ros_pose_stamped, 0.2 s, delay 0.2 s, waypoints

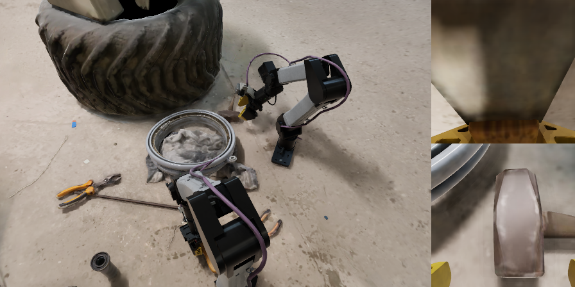R 217 -373 66, 67 27 -70, 34 -94 -4, 75. L 129 192 31, -29 24 -92, -64 -77 0, 32. Camera 8 420 799, 25 -60 -76, -92 -38 0
right_pose: {position: {x: 0.2167, y: -0.3729, z: 0.0658}, orientation: {x: -0.909, y: -0.150, z: -0.381, w: 0.084}}
right_gripper: {position: 0.0745}
left_pose: {position: {x: 0.1294, y: 0.1921, z: 0.0308}, orientation: {x: -0.923, y: 0.332, z: 0.182, w: 0.066}}
left_gripper: {position: 0.0317}

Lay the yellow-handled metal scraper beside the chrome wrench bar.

right_pose: {position: {x: 0.2276, y: -0.3793, z: 0.0487}, orientation: {x: -0.911, y: -0.143, z: -0.380, w: 0.071}}
right_gripper: {position: 0.0756}
left_pose: {position: {x: 0.1347, y: 0.1876, z: 0.0200}, orientation: {x: -0.925, y: 0.332, z: 0.177, w: 0.061}}
left_gripper: {position: 0.0000}
